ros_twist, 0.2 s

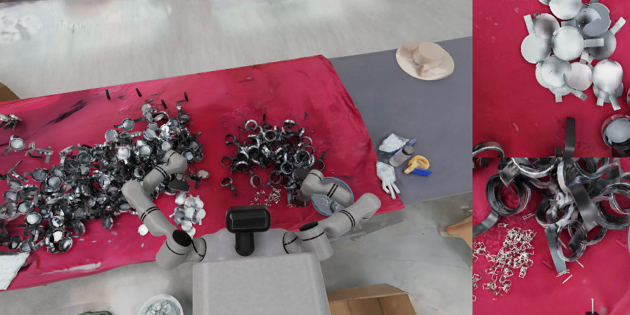R 241 -291 112, 0 1 -100, -23 -97 -1, 1. L 404 242 132, 13 -6 -99, 28 96 -2, 63. Camera -170 31 1421, 47 -2 -88, -6 -100 -1

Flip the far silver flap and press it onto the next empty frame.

right_twist: {linear: {x: 0.028, y: -0.094, z: 0.050}, angular: {x: 0.01, y: 0.03, z: -0.27}}
right_gripper: {position: 0.000}
left_twist: {linear: {x: -0.039, y: 0.038, z: -0.002}, angular: {x: -0.01, y: 0.07, z: 0.47}}
left_gripper: {position: 0.064}
